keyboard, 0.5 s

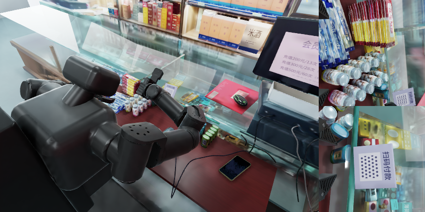R 9 758 914, 27 77 57, 84 10 -53, 49. L -291 753 932, 66 59 47, 60 -2 -80, 108. Camera 866, 0 67 75, 100 0 0

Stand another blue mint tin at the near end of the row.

R> a5 w7
